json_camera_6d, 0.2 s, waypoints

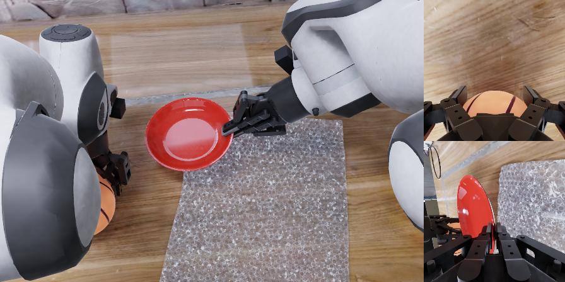R 38 -21 985, -76 38 52, 65 43 63, 5. L -215 84 985, -4 72 69, 98 18 -13, 79. Camera 894, 0 -56 -83
{"right": {"position": [0.038, -0.021, 0.985], "rotation": [-0.015, -0.817, 0.576, 0.650, 0.430, 0.627], "gripper": 0.005}, "left": {"position": [-0.215, 0.084, 0.985], "rotation": [0.217, -0.669, 0.711, 0.975, 0.175, -0.133], "gripper": 0.079}}

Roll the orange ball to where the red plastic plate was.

{"right": {"position": [-0.006, -0.035, 1.006], "rotation": [-0.021, -0.824, 0.566, 0.658, 0.415, 0.629], "gripper": 0.000}, "left": {"position": [-0.225, 0.104, 0.964], "rotation": [0.214, -0.676, 0.705, 0.976, 0.183, -0.120], "gripper": 0.079}}
